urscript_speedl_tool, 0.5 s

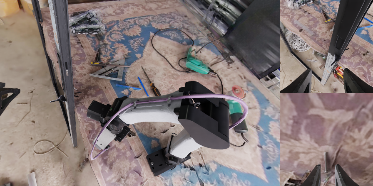R 20 650 172, 0 100 0, -79 0 61, 17. L -273 378 197, 29 57 77, 94 -2 -34, 38. Camera 675, 17 84 51, 98 -20 0

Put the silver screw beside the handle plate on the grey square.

speedl(in_tool([-0.001, 0.003, 0.020, -0.01, 0.01, 0.02]), a=5) # right
rq_move(205) # right
speedl(in_tool([0.000, 0.000, 0.000, 0.00, 0.00, 0.00]), a=5) # left
rq_move(147) # left
